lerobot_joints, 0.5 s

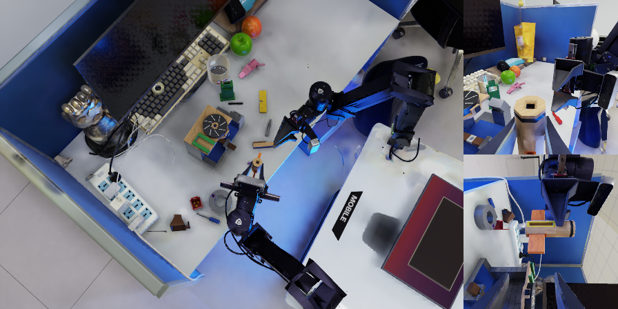R joints 18 100 37 59 -55 -93, 339 -44 173, 29 96 -5, 5 3 100, 44. L joints -15 98 43 54 61 1, 350 59 208, 25 -97 -1, -97 -25 3, 26. Camera 269 337 1332, 14 -23 -96, -86 -50 0
{"right_j1.pos": 18.4, "right_j2.pos": 99.8, "right_j3.pos": 37.0, "right_j4.pos": 59.2, "right_j5.pos": -55.0, "right_j6.pos": -92.9, "right_grip.pos": 50, "left_j1.pos": -15.4, "left_j2.pos": 97.9, "left_j3.pos": 42.6, "left_j4.pos": 54.0, "left_j5.pos": 61.1, "left_j6.pos": 1.3, "left_grip.pos": 29}

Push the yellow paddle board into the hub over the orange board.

{"right_j1.pos": 16.4, "right_j2.pos": 95.5, "right_j3.pos": 37.2, "right_j4.pos": 48.6, "right_j5.pos": -56.2, "right_j6.pos": -96.3, "right_grip.pos": 50, "left_j1.pos": -15.4, "left_j2.pos": 97.9, "left_j3.pos": 42.5, "left_j4.pos": 54.0, "left_j5.pos": 61.1, "left_j6.pos": 1.3, "left_grip.pos": 14}
